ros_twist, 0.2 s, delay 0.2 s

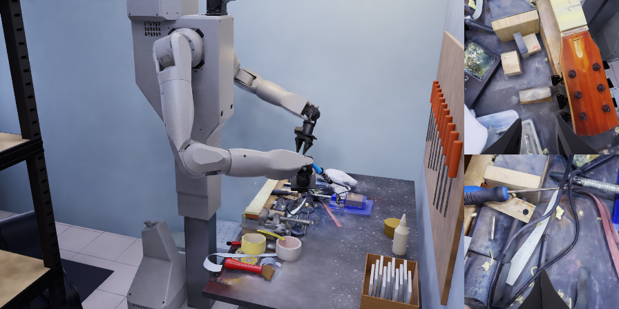R 479 -10 120, -13 61 -78, 97 24 2, 0. L 399 363 161, -14 -52 -85, -97 25 0, 30. Base. Camera 770 -1726 912, -31 89 -34, 94 33 0

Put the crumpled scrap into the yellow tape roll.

right_twist: {linear: {x: -0.015, y: 0.075, z: -0.042}, angular: {x: 0.12, y: 0.06, z: -0.10}}
right_gripper: {position: 0.000}
left_twist: {linear: {x: 0.000, y: 0.000, z: 0.000}, angular: {x: 0.00, y: 0.00, z: 0.00}}
left_gripper: {position: 0.030}
cmd_vel: {linear: {x: 0.000, y: 0.000}, angular: {z: 0.00}}
